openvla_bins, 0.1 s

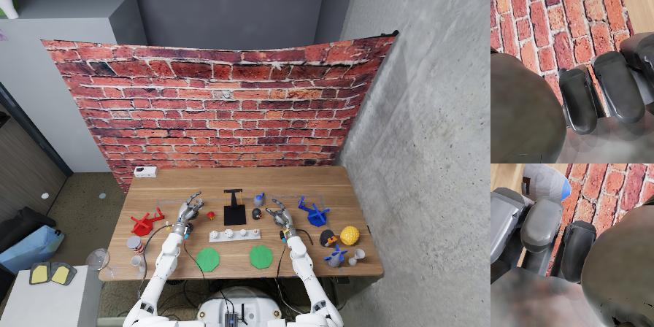R 135 249 1396, -91 -28 29, -37 31 -88, 95, tips -81 -110 227, -78 -230 224, -30 -139 134, -6 -137 139, 10 -146 127. L -229 203 1333, 92 -39 8, -24 -38 89, 95, tips -73 119 217, -77 232 215, -28 153 120, -7 157 116, 12 162 110. Camera 1339, -1 -65 -76

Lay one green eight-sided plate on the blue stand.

125 132 125 131 131 117 255 128 128 128 128 128 128 128 128 128 128 128 128 128 128 128 128 128 128 128 128 128 255 128 128 128 128 128 128 128 128 128 128 128 128 128 128 128
